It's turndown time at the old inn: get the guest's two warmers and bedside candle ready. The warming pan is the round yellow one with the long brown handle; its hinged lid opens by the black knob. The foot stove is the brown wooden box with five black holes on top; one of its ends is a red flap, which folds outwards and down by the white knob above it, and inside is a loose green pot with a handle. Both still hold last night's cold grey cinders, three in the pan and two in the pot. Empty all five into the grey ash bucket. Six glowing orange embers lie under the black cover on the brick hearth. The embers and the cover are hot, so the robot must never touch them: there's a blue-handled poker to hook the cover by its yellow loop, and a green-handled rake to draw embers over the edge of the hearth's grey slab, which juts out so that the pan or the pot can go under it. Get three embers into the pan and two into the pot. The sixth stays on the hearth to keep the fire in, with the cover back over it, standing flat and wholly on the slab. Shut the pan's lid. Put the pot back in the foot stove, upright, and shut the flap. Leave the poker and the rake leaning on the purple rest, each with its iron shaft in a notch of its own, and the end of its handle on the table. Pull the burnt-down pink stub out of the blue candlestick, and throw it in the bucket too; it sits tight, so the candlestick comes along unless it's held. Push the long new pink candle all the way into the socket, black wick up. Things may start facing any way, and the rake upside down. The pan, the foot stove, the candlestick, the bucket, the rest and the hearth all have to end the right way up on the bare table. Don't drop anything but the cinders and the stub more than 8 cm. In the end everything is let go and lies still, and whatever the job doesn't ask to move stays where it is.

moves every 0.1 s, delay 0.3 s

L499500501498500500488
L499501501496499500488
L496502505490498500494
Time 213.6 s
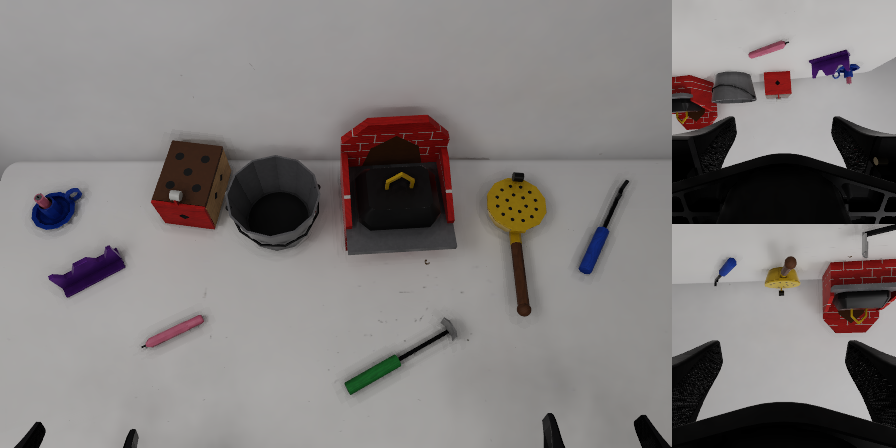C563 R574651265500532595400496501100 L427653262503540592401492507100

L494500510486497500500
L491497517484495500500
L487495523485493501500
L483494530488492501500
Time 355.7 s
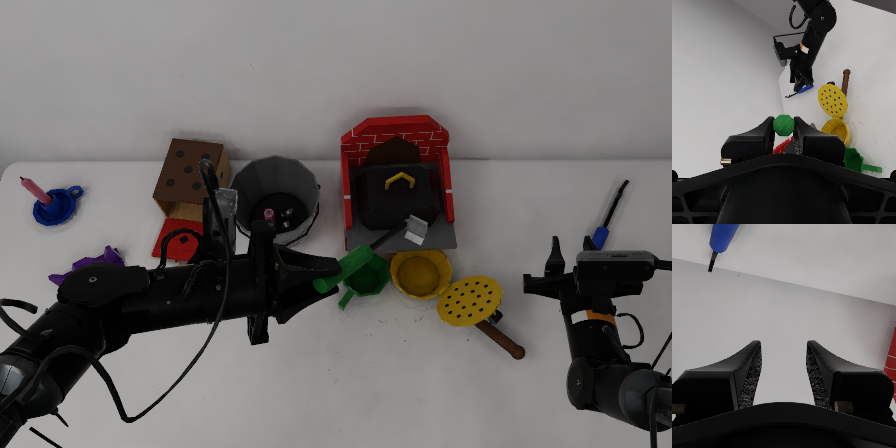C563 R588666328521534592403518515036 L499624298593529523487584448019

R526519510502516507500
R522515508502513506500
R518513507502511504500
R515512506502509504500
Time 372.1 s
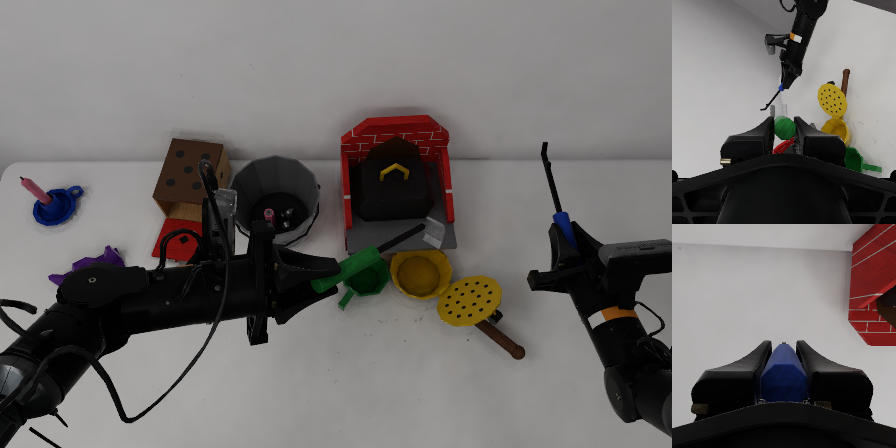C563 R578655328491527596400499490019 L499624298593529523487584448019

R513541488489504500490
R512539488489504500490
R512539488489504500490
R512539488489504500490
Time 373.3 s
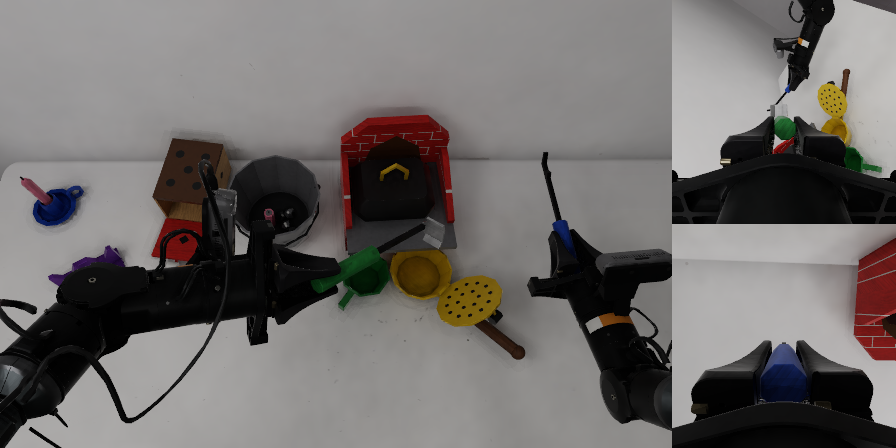C563 R581661328491527596400499491019 L499624298593529523487584448019

R505509496496502500490
R503504499
hold
hold
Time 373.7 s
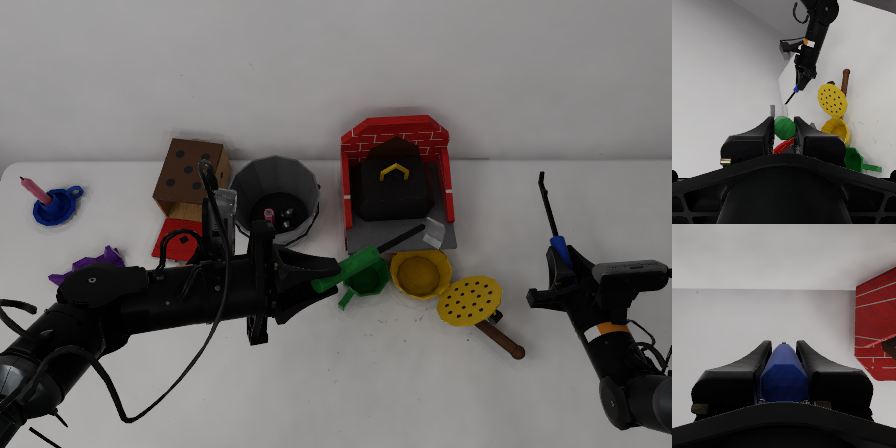C563 R582668324493535593400498493019 L499624298593529523487584448019

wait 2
R498497500 L500500500501500501490
R496496500 L499501499503499502490
R489490498 L497502497508497507490
R483484497500500500490 L494503496513496512490
R477478497499499499490 L493508495516495516490
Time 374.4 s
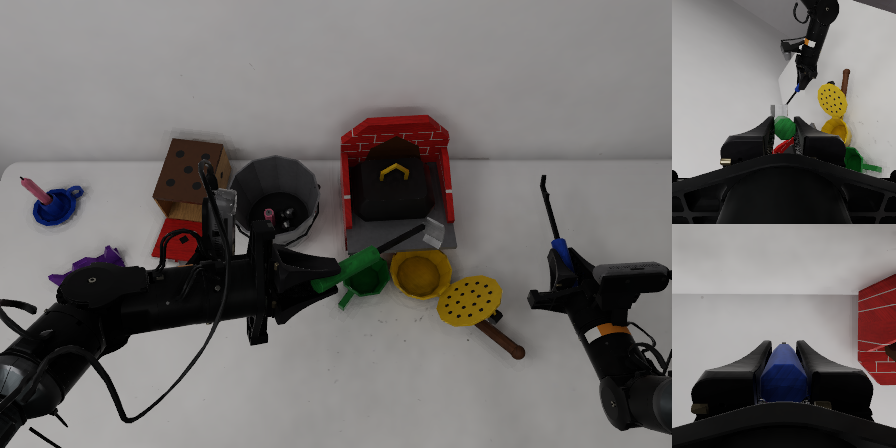C563 R583669324494536593400498494019 L499624298593529524487584448019

R476477497 L492512494517495518490
R475478496499500500490 L491515495518495519490
R474479495499500500490 L490516495518495519490
R473479495 L489516496518495519490
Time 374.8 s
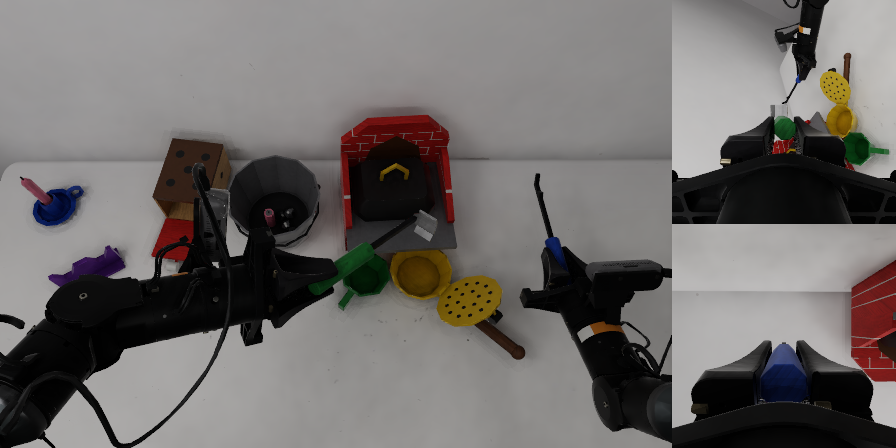C563 R577665323494538592400498494019 L498623297588535532478590462019

R473480495499500500490 L489516497518495520490
R473480495498499500490 L488516498518496520490
R473480495 L488517499518496521490
R471480497499499500490 L487517499518497521490
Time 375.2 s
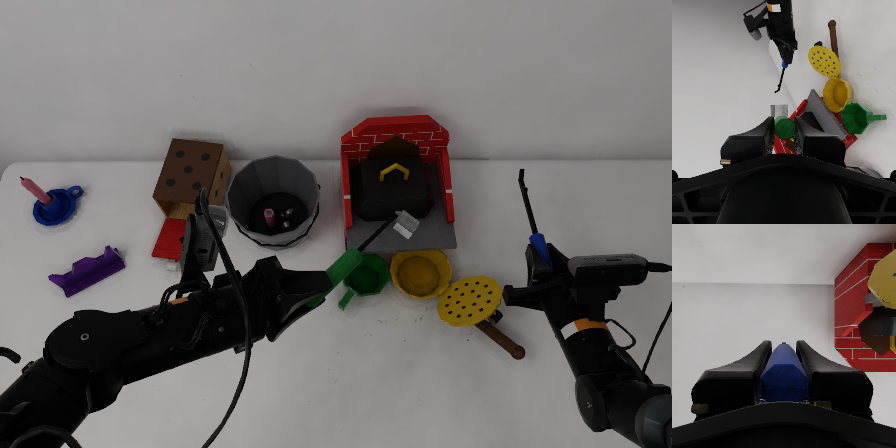C563 R569659322494540591400498495019 L495625295579543544463590478019

R470480498 L487517499518497521490
R470481498500500500490 L485517501518497521490
R470482497 L485517501518498522490
R469484497500500500490 L485517502518498522490
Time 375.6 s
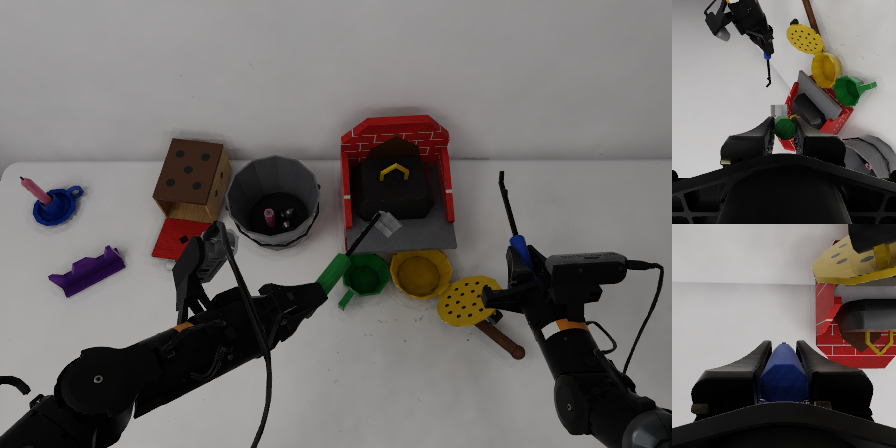C563 R560656320494544590400499494019 L493629294569549553446584494019

R469485497500500500490 L485517502519499523490
R468487497499499501490 L484517503519499523490
R468489497 L484516503518499523490
R467491497499499501490 L484515504518499523490
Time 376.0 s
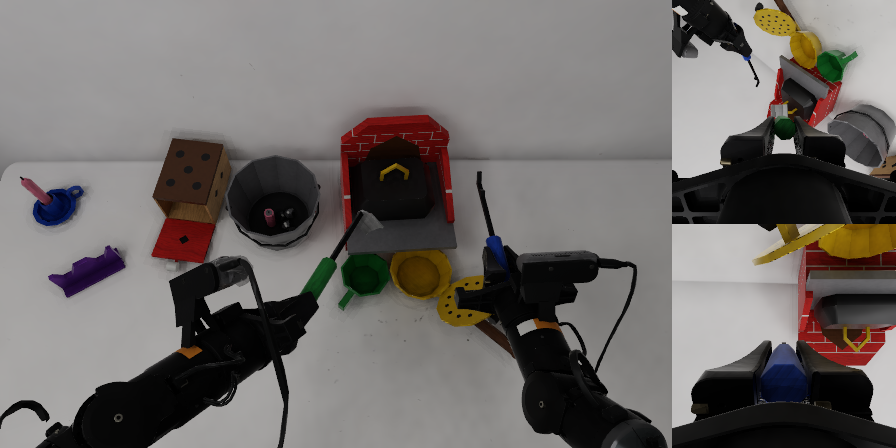C563 R551654318495546589400499495019 L490634294558552563429570508019

R467494497 L484514504518500523490
R468498497499500500490 L484515504518500523490
R469501497 L484516505517500524490
R471502498499500500490 L485516505516500523490
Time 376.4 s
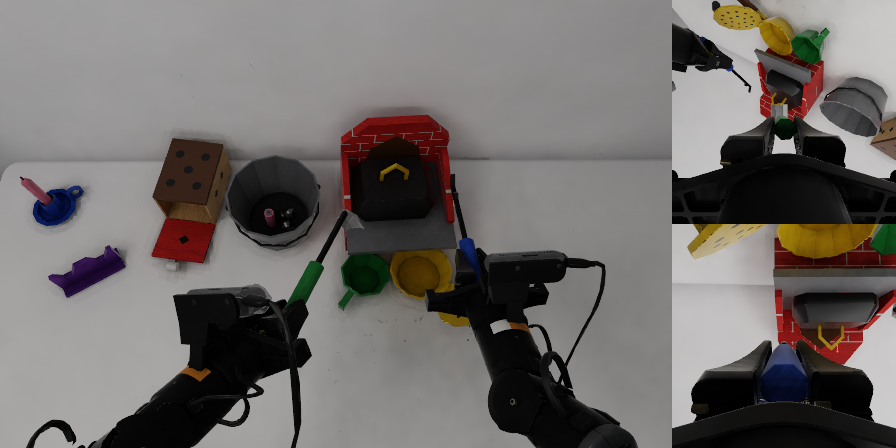C563 R541652317494549587400498494019 L486638294548551572416551519019

R475501499 L486514505514500521490
R479500500 L488512504512500518490
R483499500501500500490 L490510503511500515490
R485499500 L491508503509500513490
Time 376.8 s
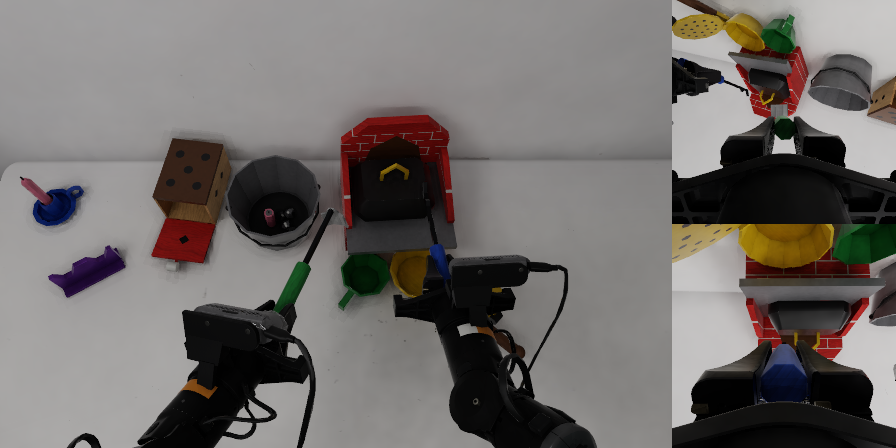C563 R532655315494551586400498494019 L482642295538549579408528527019

R487498501 L492507503508500512490
R487498501501500500490 L493506502508500511490
R488498501 L493506502507500510490
R490497501 L493504502506500508490
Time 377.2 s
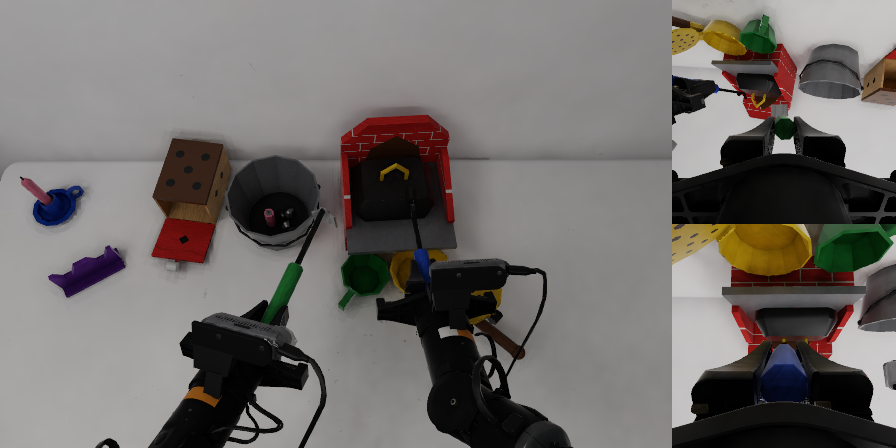C563 R528657314494552585400498494019 L480644295532547582405514529019

R491497501 L494504502506500508490
R491497501 L494504501506501508490
R492496502 L495504501505500507490
R494495502 L496503501504500506490
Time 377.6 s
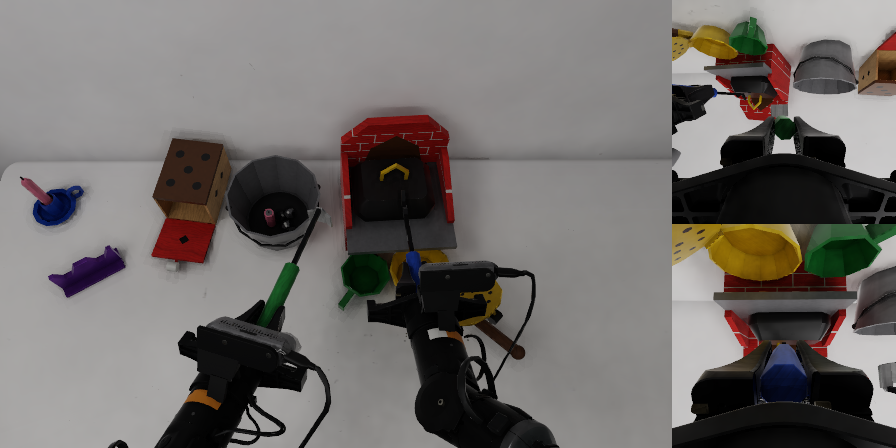C563 R526658314495553585400498495019 L479645296530546584405507530019

R495494502 L497502501503500504490
R495494502 L496501501503500503490
R495494502 L496501501503499503490
R496494502 L497501501502499502490
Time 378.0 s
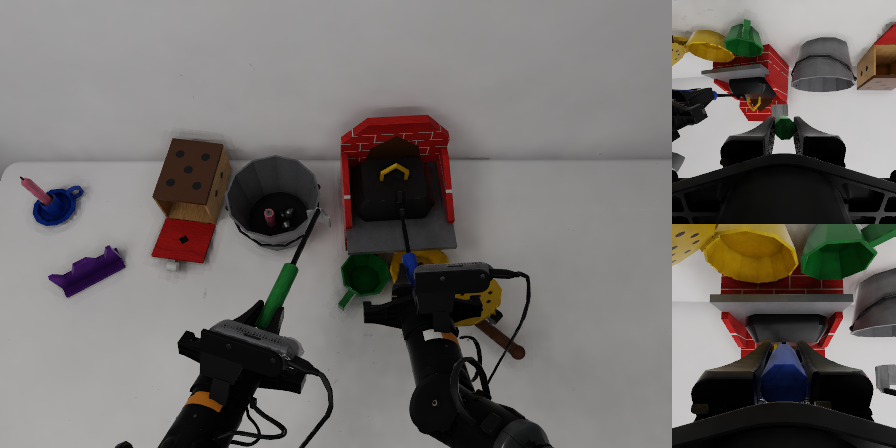C563 R525658314495553585400499495019 L479646296529545584405503531019

R497495502 L498501501
R498497501
R498498501
hold
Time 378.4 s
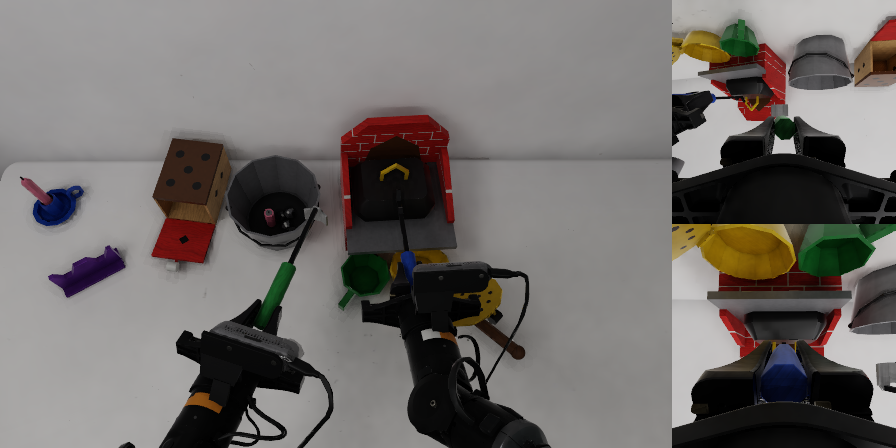C563 R524657314495552585400498495019 L478646296527544585405500530019

hold
hold
hold
R500500502
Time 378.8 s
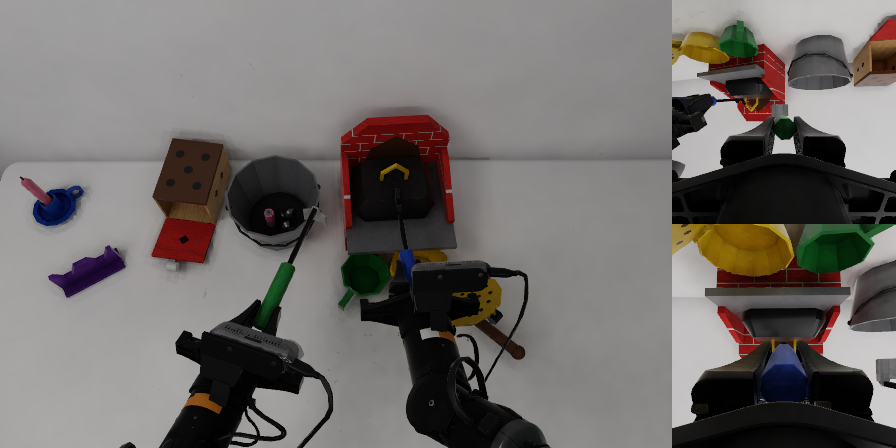C563 R524657314495552586400498495019 L478646296527544585405500531019

R499500504
R499501512
R499502518499500499490
R500501523
R499501524
R500500523
R500499521499499500490
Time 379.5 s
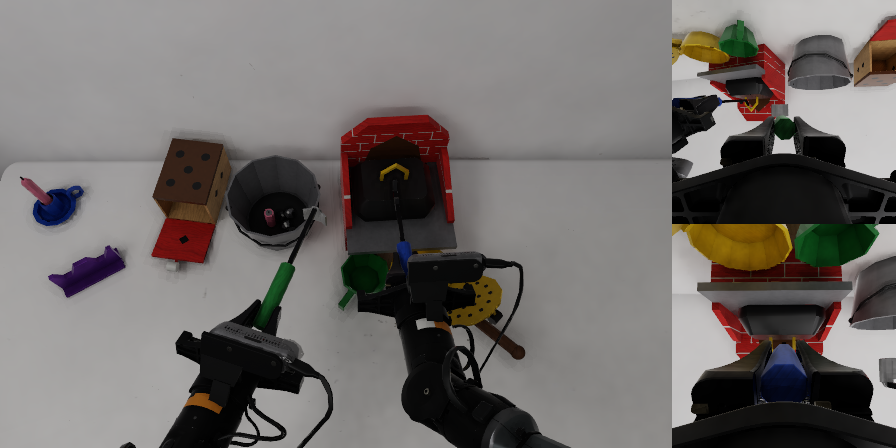C563 R523656319495551586400499495019 L478646296527544585405500530019

R501495515504500501490
R501493510508500501490
R501484504509500502490
R502477500509500501490
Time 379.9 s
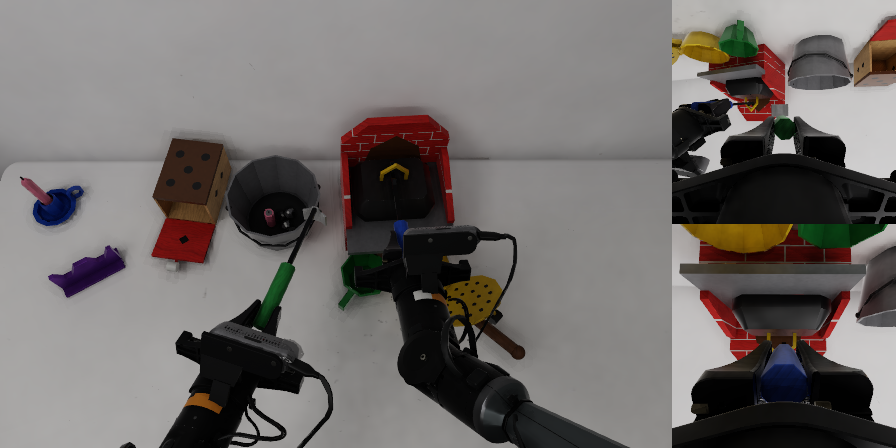C563 R522656326495550586400500494019 L478646296527544585405500531019

R503470497507500500490
R503462496507500501490
R503464497506501501490
R504472498505501501490
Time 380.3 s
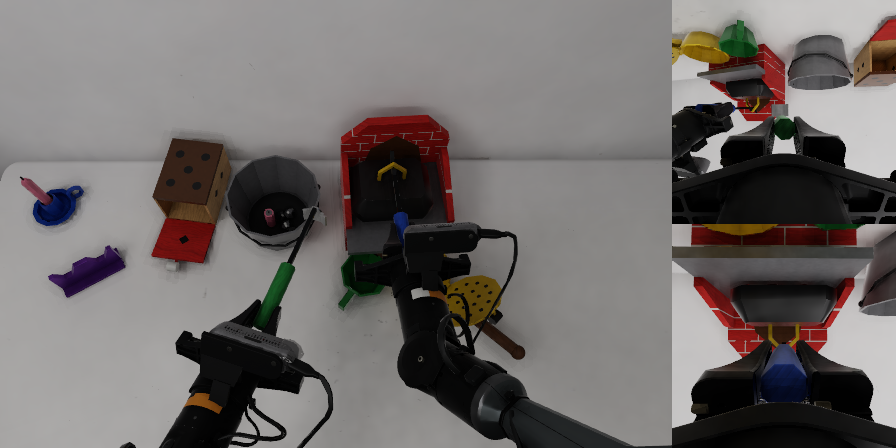C563 R522653327494544590400499494019 L478646296527544585405500531019

R504481499503501501490
R503485500503501501490
R503487501503501501490
R503487501503501502490
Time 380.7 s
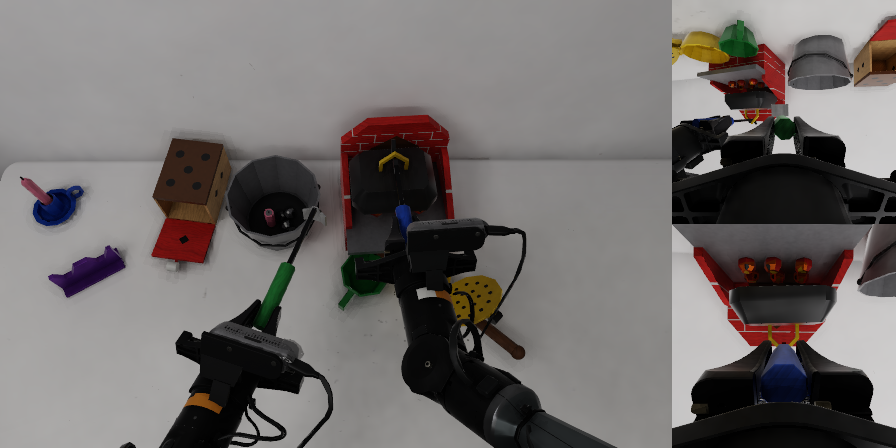C563 R522646326493541591400500493019 L478646296527544585405500531019

R503487501503501502490
R503488500503501502490
R502490500
R502493500
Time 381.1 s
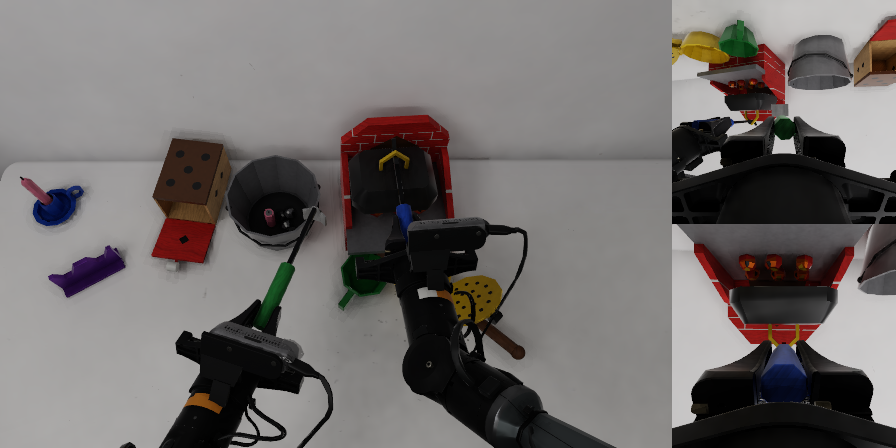C563 R522646326493540591400500493019 L478646296527544585405500531019

R501497500
hold
hold
hold
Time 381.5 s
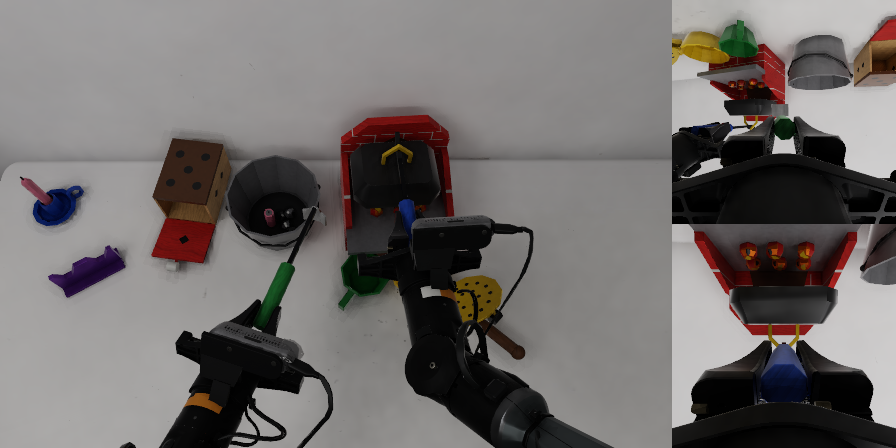C563 R523643326494538592400499494019 L478646296527544585405500531019

R502499498
R504497496
R512490490
R518485485
R524483480
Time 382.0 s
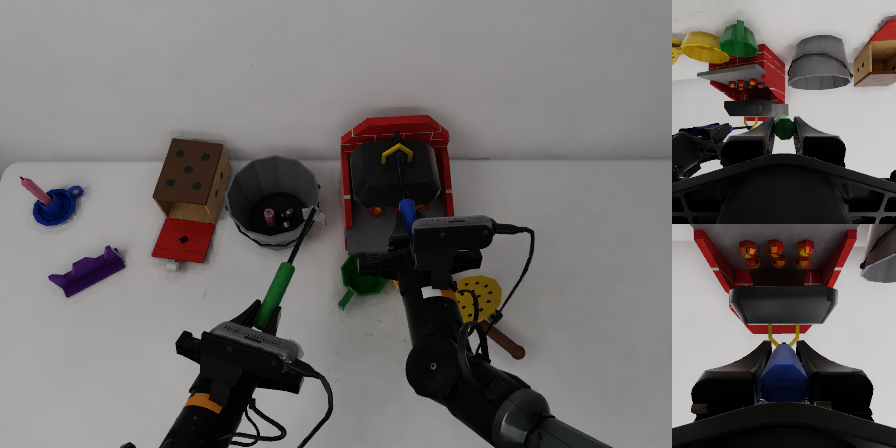C563 R523642326493538592400498494019 L478646296527544585405500531019

R528484479
R532487479
R533489479497500499490
R534491480497500499490
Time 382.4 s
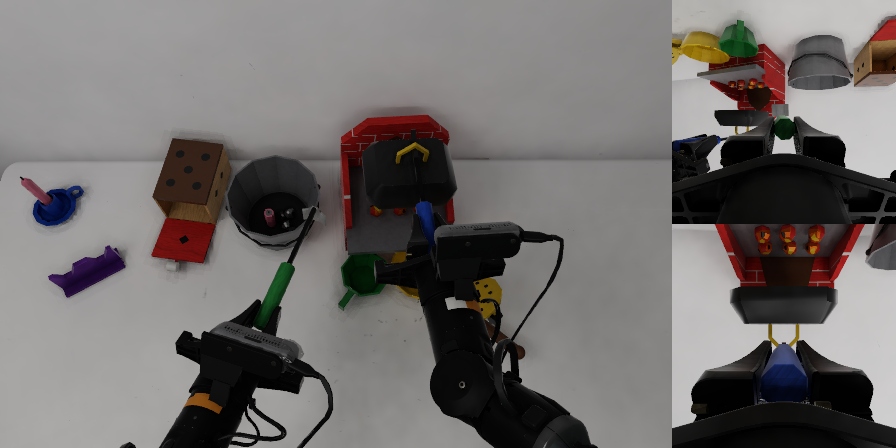C563 R530635320493536593400498493019 L478646296527544585405500531019

R534493480
R536498483
R536501485
R534507490
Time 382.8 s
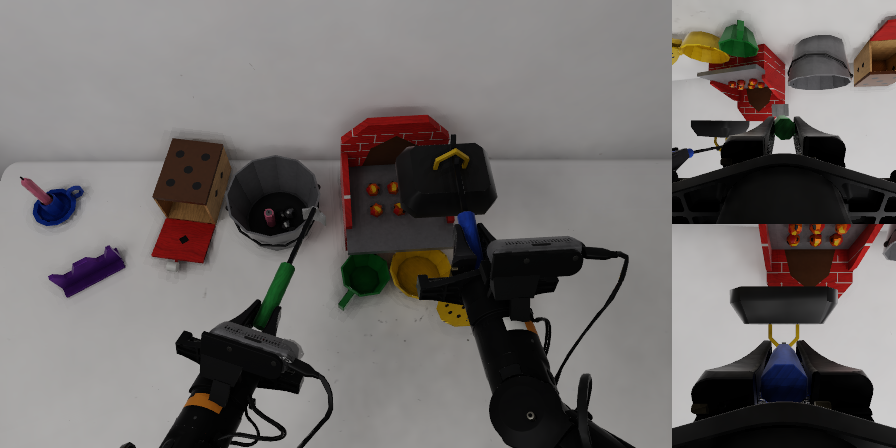C563 R541629314494536593400499494019 L478646296527544585405500531019

R531510493499498499490
R526514497
R522517500
R518518502
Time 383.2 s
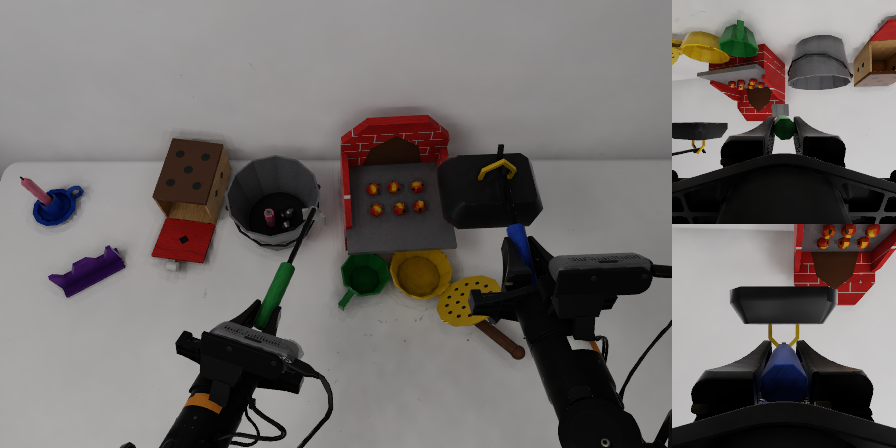C563 R554629310496536593400499496019 L478646296527544585405500531019

R517519504
R518523507
R520529509
R522533512
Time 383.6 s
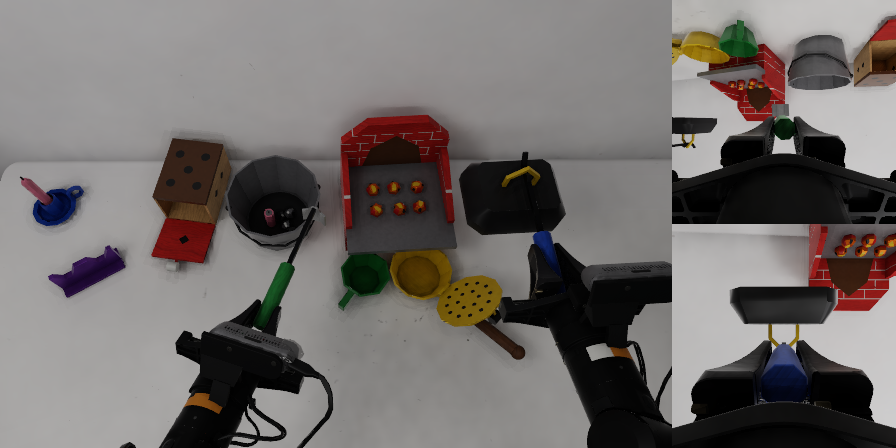C563 R562633310494535593400499494019 L478646296527544585405500531019

R522534514
R522535516
R521536517
R521536518
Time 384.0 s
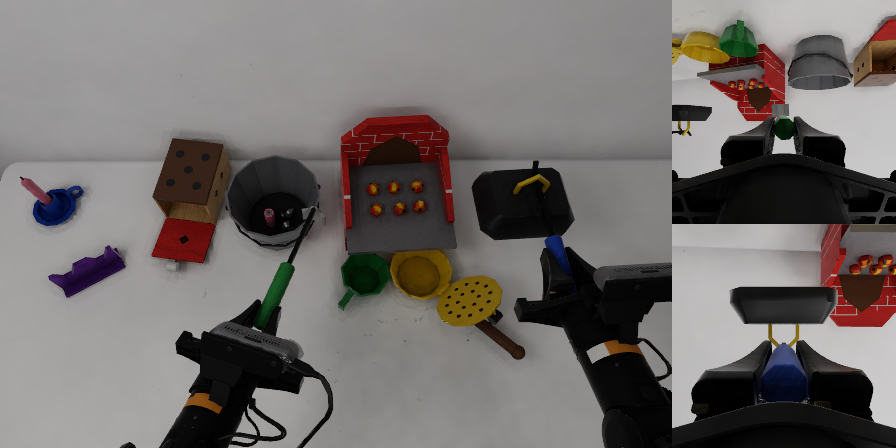C563 R569642313494538592400499494019 L478646296527544585405500531019

R520536518
R519535518
R517529517
R515522516
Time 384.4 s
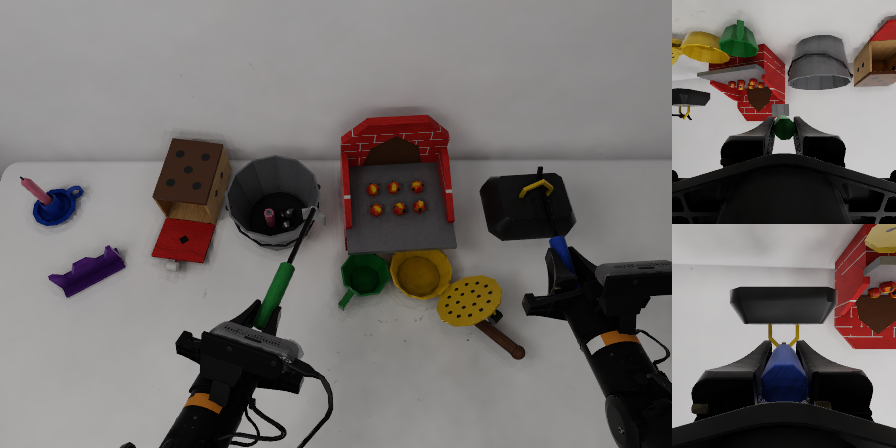C563 R575654318494539592400499494019 L478646296527544585405500531019

R513517514
R511515512
R510513510
R509512509
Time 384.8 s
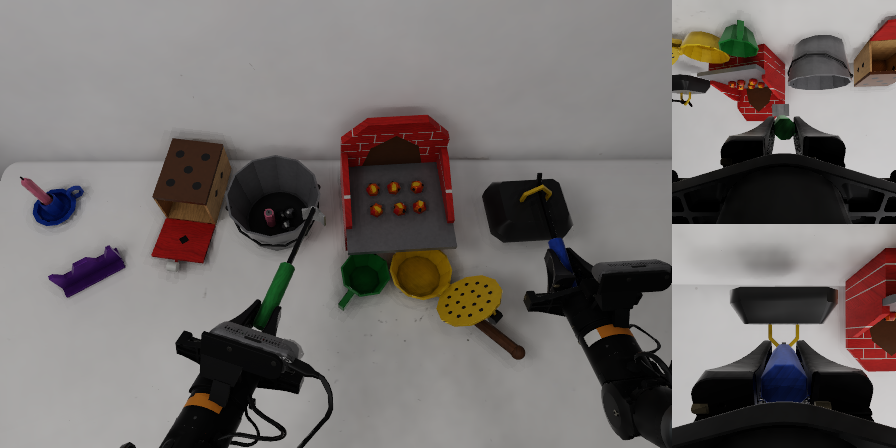C563 R579662322493539592400498494019 L478646296527544585405500531019

R509510508
R508510507
R507507505
R507507505
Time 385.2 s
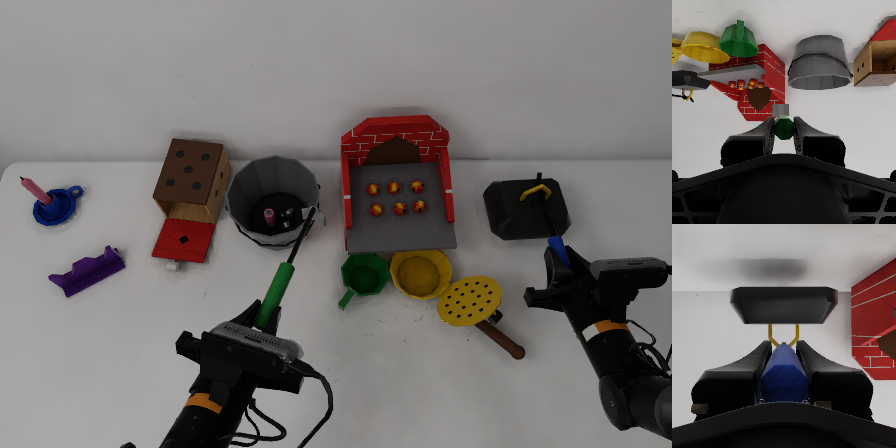C563 R580666324493538592400497494019 L478646296527544585405500531019

R508508506
R507507505
R507505504
R506503503
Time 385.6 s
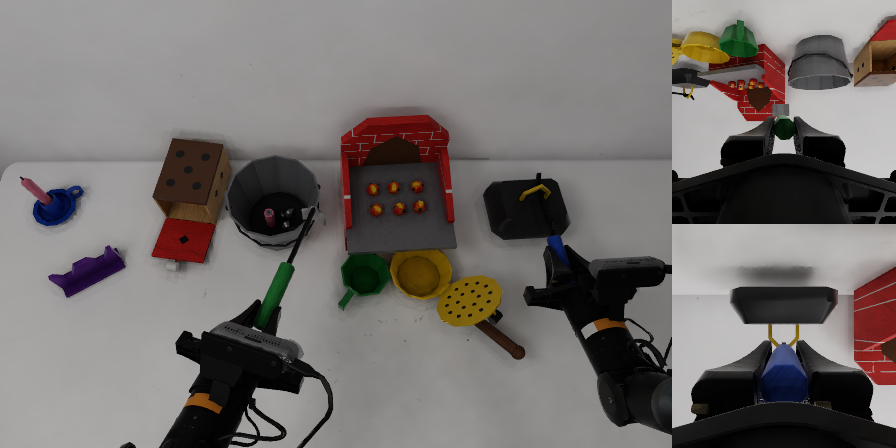C563 R581668325493538592400497493019 L478646296527544585405500531019

R506503503
R505503503
R505503502
R505501502
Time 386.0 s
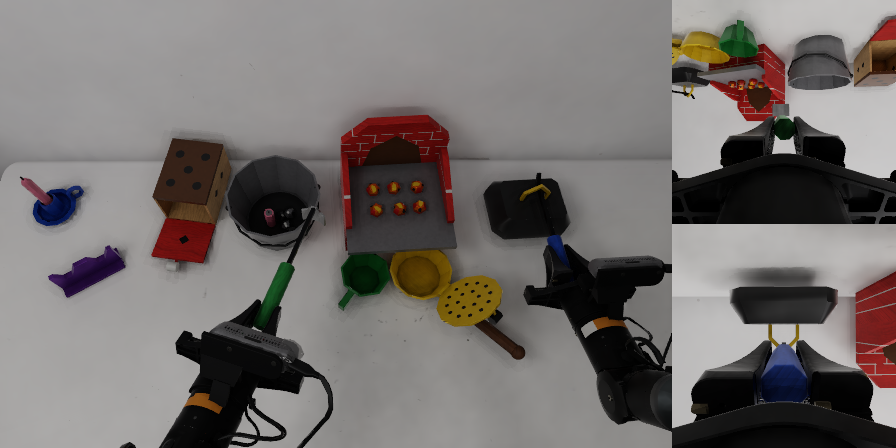C563 R581669325493538592400497493019 L478646296527544585405500531019

R504501501
R503500501
hold
hold
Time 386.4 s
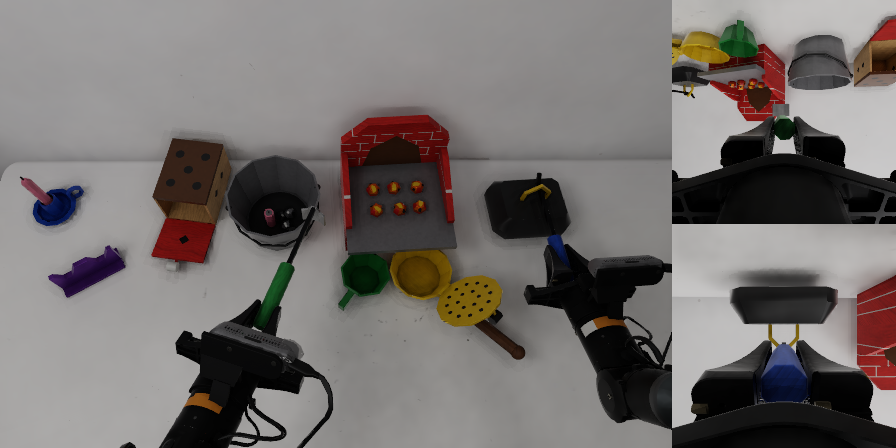C563 R582669326493538592400498493019 L478646296527544585405500531019

hold
hold
hold
hold
hold
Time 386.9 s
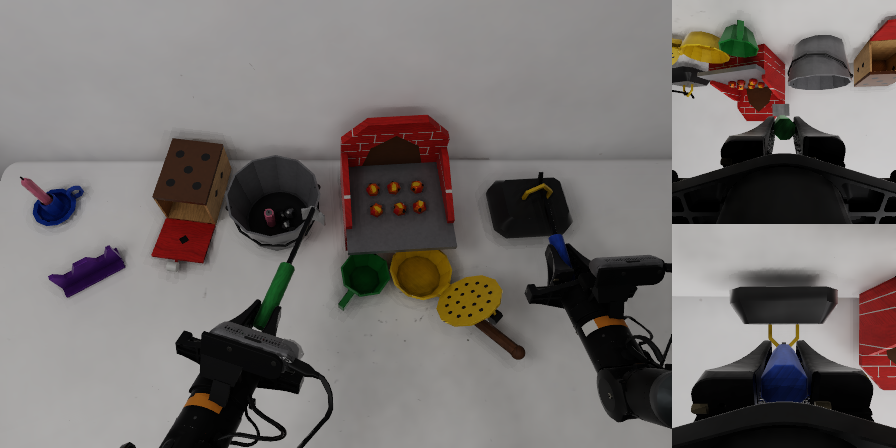C563 R582669326494538592400498494019 L478646296527544585405500531019

L501500501499501499490
L503500503498501497490
L508499508494503491490
L513498513491505486490
L520495519487506484490
L524493522484507485490
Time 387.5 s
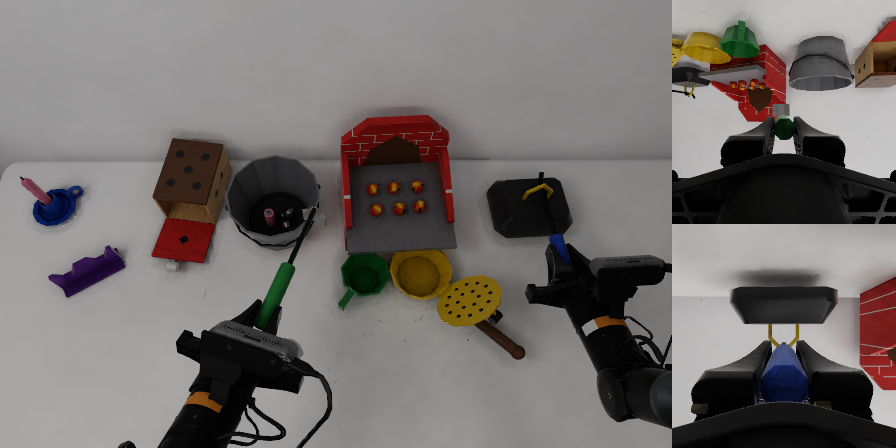C563 R582669326494538592400498494019 L478647297529546584405503531019

L528491525482507489490
L528490525481506493490
L530489524483504499490
L532489522485502503490
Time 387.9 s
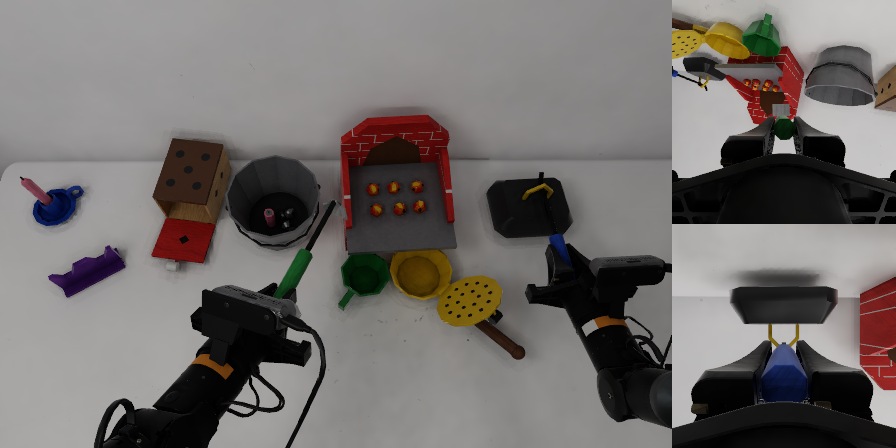C563 R582669326494538592400498494019 L485646304542553574409524534019

L533490520488498507490
L535492517491496510490
L538494512495494511490
L540495508499493512490
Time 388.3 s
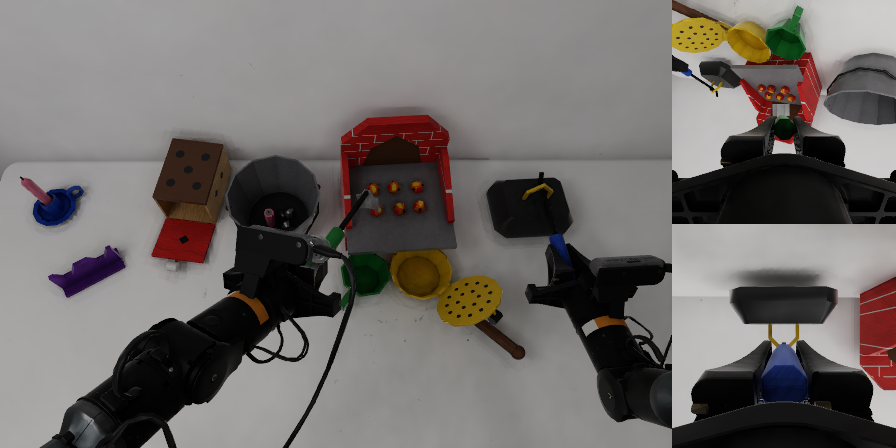C563 R582669326494538592400498494019 L495644312543566562410529532019

L540498505502491512490
L540500503505490511490
L537503501507489509490
L532504500508489507490
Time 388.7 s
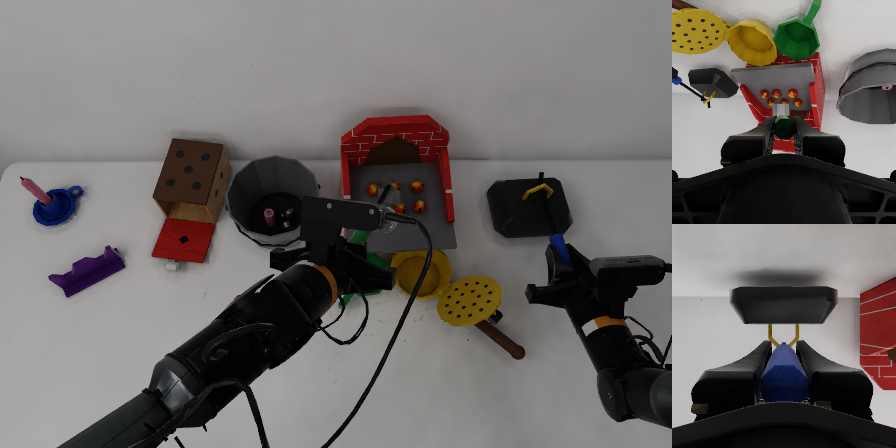C563 R582669326494538592400498494019 L508644316529573561405517525019

L525502500508490505490
L519501500507492504490
L515500499507493503490
L513499499506494502490
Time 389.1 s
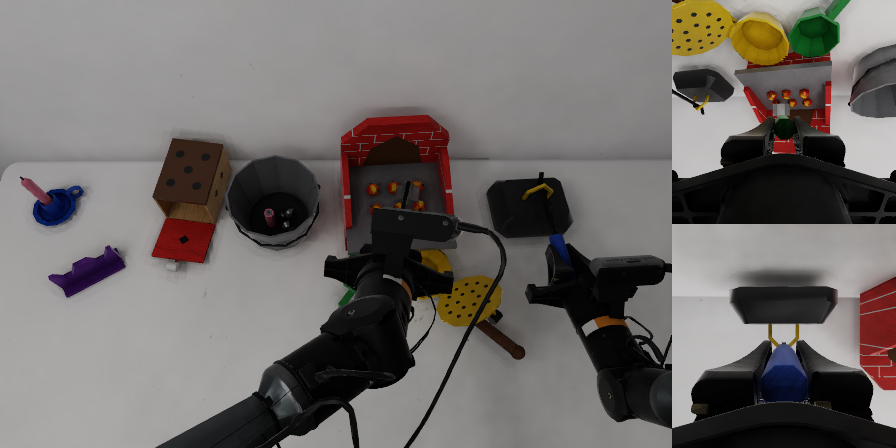C563 R582669326494538592400498494019 L519647316515571569401506516019

L511498499506495501490
L509496499505496501490
L508496499505496501490
L505494499503497500490
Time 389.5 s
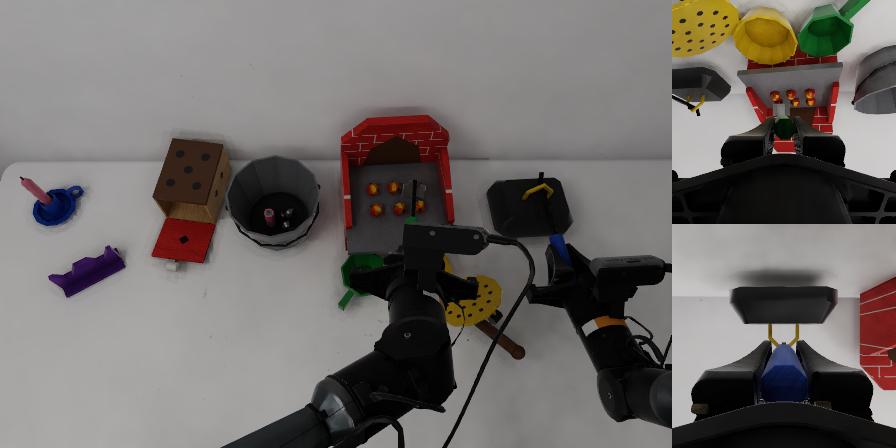C563 R582669326494538592400498494019 L524650316509567574401502510019

L505495499503497500490
L506496498504497500490
L505495498504497500490
L504494498503498500490
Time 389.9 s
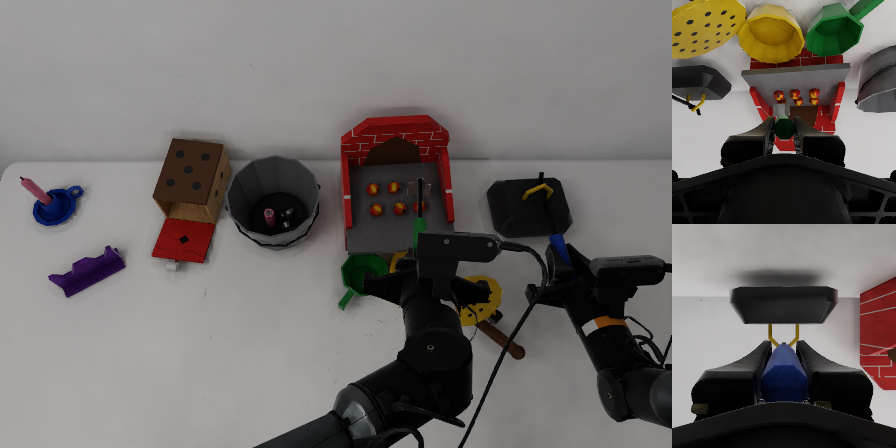C563 R582669326494538592400498494019 L526651316507565576400501508019

L502493499
L500492500
L500492499
L500492499
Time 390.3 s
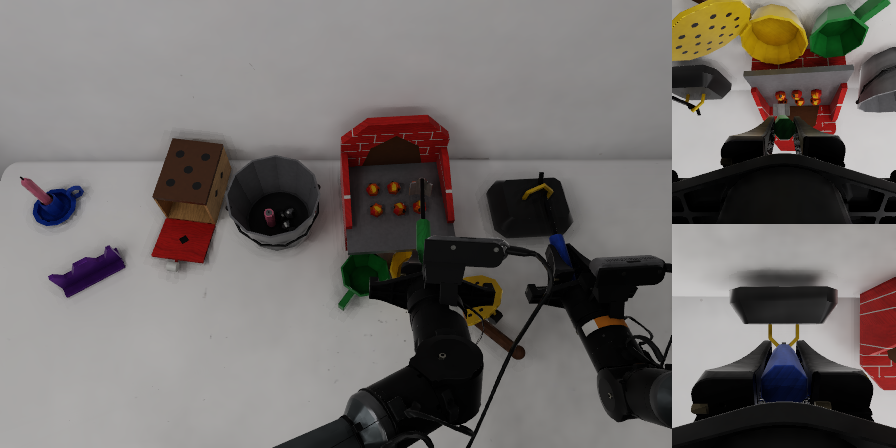C563 R582669326494538592400498494019 L528651315505563578400500507019

L500493499
L500495499
L500497500
L500497500
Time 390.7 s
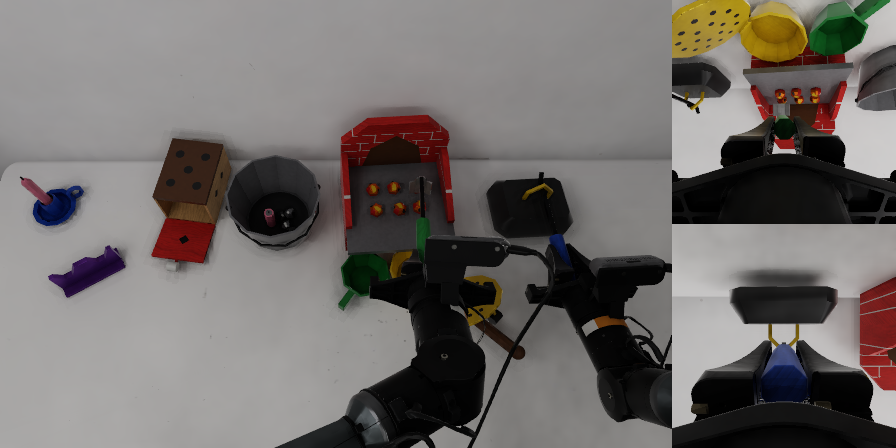C563 R582669326494538592400498494019 L528650315504562578400500506019

L500497500
L500498500
hold
hold
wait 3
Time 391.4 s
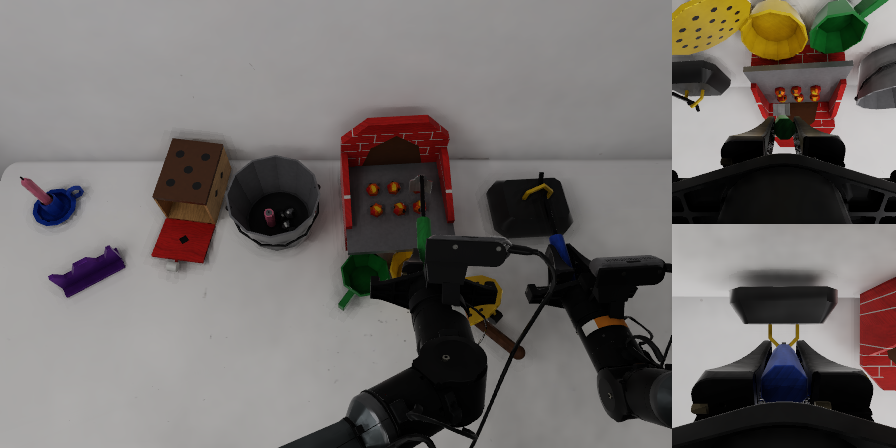C563 R582669326494538592400498494019 L528650315504562578400500506019

hold
L501502500501501501490
L501505499
L501513499502502502490
L501521498503503502490
L501524497502503502490
L502523496
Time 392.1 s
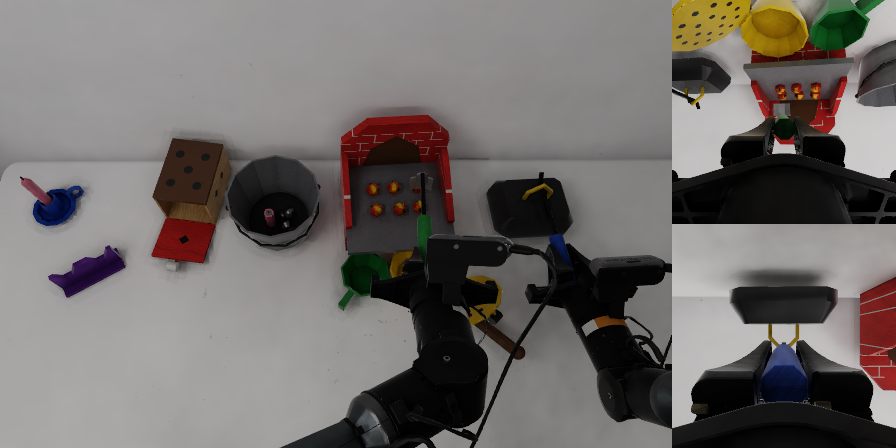C563 R582669326494538592400498494019 L528649315504560580400500506019

L503519489
L502516483
L502513474
L502509467
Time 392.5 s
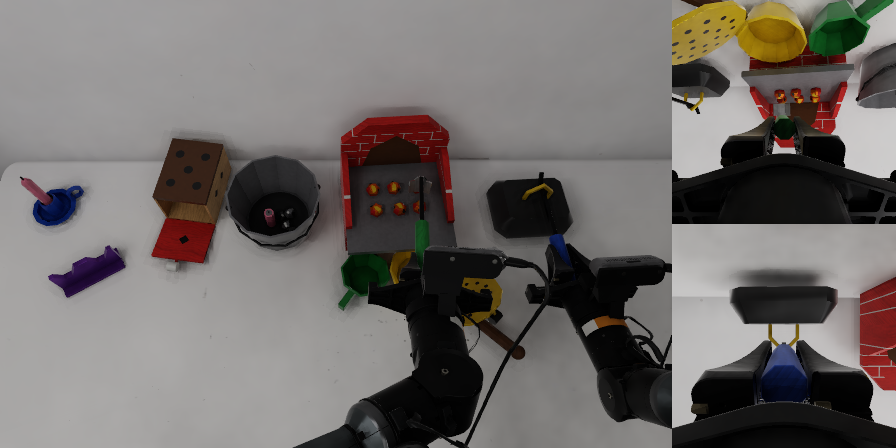C563 R582669326494538592400498494019 L528654314505558581400499507019

L502505464
L499504465
L497505470
L496505475
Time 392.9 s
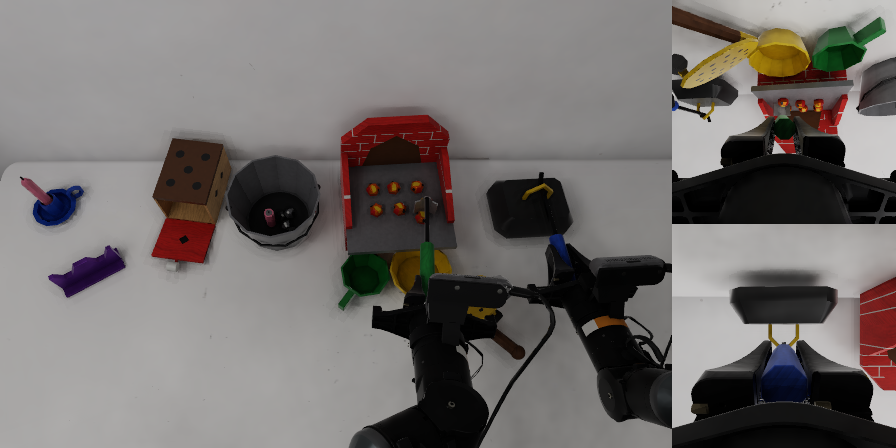C563 R582669326494538592400498494019 L530656305507559581400499510019

L495503480
L495500482
L494492487
L494485491
